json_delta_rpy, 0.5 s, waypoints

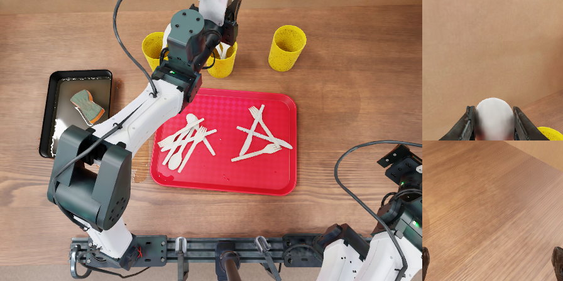R 192 -437 165, 63 -59 -51, -68 -73 -1, 95. L 526 -20 298, 86 -50 -1, -50 -86 6, 30. Camera 55 30 790, 29 0 -96, -2 -100 -1

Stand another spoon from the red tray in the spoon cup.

{"right": {"position": {"x": -0.3, "y": -0.2, "z": -0.2}, "rotation": {"roll": 0.0, "pitch": 0.1, "yaw": -0.1}}, "left": {"position": {"x": 25.0, "y": 21.5, "z": -64.8}, "rotation": {"roll": 2.3, "pitch": -0.3, "yaw": 4.7}, "grip": 0.00}}
